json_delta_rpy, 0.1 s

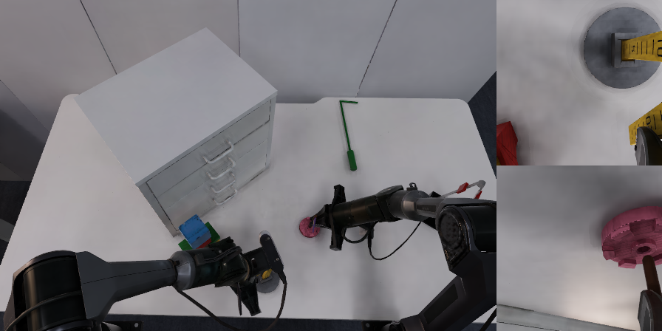R 274 -168 60, 11 59 -80, -98 19 1, 6. L 125 15 105, 7 -15 -99, -92 -38 0, 7. Camera -11 6 892, 48 0 -88, -1 -100 -1

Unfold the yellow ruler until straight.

{"right": {"grip": 0.00}, "left": {"position": {"x": -0.5, "y": 0.8, "z": 1.9}, "rotation": {"roll": 1.7, "pitch": 0.7, "yaw": 0.0}, "grip": 0.00}}
